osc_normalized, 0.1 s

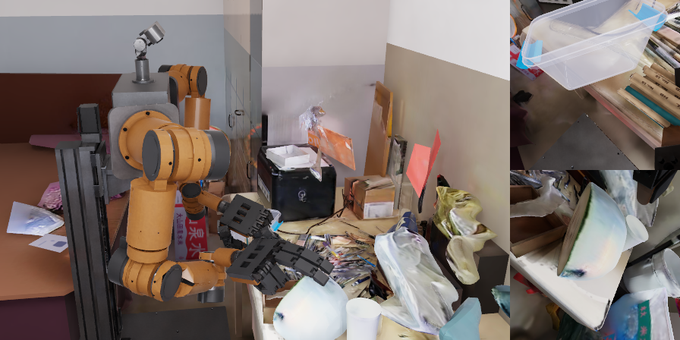R 329 -560 257, 77 -2 -64, 2 100 -1, 150, tips -94 -46 167, -184 -207 115, -160 -231 111, -37 -90 43, -19 -109 34. L 275 0 52, 17 34 -92, 98 -13 13, 18, tips -97 78 145, -102 120 142, -57 108 134, -37 91 42, -18 109 35. Camera 32 -1706 984, 13 93 -34, 99 -14 0

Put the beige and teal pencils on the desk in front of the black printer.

[0.000, 0.000, 0.000, 0.000, 0.000, 0.000, -1.00, 0.000, 0.000, 0.000, 0.000, 0.000, 0.000, 0.000, 0.000, 0.000, 0.000, 0.000, 0.000, 0.000, 0.000, 0.000, 0.000, -0.007, 0.056, -0.001, -0.001, -0.015, 0.80, 0.000, 0.000, 0.000, 0.000, 0.000, 0.000, 0.000, 0.000, 0.000, 0.000, 0.000, 0.000, 0.000, 0.000, 0.000]
